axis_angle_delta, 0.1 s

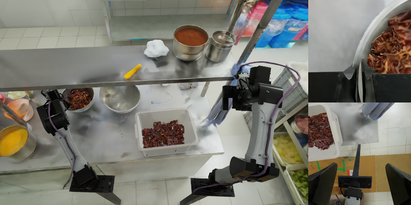R 277 -339 450, 51 1 -86, 0 -100 -2, 87. L 489 608 62, 57 42 -71, 75 -62 24, 4. Camera -162 16 1117, 56 -1 -83, 2 -100 3

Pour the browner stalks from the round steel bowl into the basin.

right position: 0.0 0.0 0.0
left position: 0.5 -0.3 3.6; rotation: 0.31 -0.94 -0.17 2.2; gripper: 0.0
